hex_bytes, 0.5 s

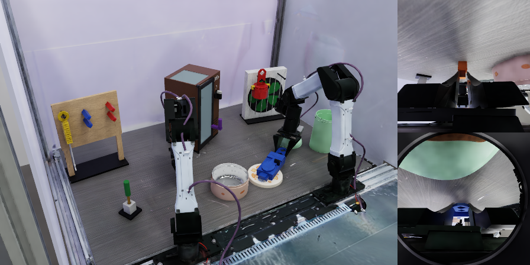R 343 824 1187, -16 96 -25, 84 0 -54, 38. L -61 814 1015, 3 98 -19, 99 -1 10, 16. Camera 853, 0 52 85, 100 0 0

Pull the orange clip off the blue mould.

7FE7FC802800800800FFF7FB7FC80580E7F77F48BB
